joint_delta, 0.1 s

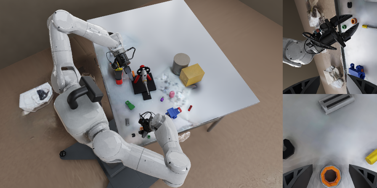R joints 0 -33 -37 -114 24 5 47, 248 -111 15, -25 43 -87, 85 52 1, 47. L joints -59 -45 86 -108 48 -37 54, 333 114 266, -10 -86 -50, 29 45 -84, 42. Camera -6 -449 1199, 30 41 -86, 81 -59 0

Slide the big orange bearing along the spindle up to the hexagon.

R500500500500500500500457 L500500500500500500500501
